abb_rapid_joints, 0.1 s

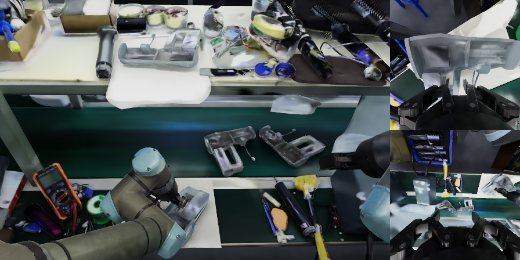R joints 45 -127 110 -95 -71 -41, 372 -360 428, 48 0 -88, 0 100 -1, 87. L joints 47 -77 122 -150 -91 -9, 479 35 73, 17 -18 -97, 55 83 -6, 41. Camera -4 -4 952, 68 -3 -73, -2 -100 2
T_ROB_R: MoveAbsJ [45.0,-127.4,110.2,-94.9,-70.6,-40.6], vmax, fine, tool0;
T_ROB_R: g_MoveTo 87.1;
T_ROB_L: MoveAbsJ [47.1,-76.7,122.1,-150.4,-91.3,-9.4], vmax, fine, tool0;
T_ROB_L: g_MoveTo 41.1;

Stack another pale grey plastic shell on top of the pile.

T_ROB_L: MoveAbsJ [47.3,-78.5,118.9,-146.8,-91.3,-5.3], vmax, fine, tool0;
T_ROB_L: g_MoveTo 40.9;
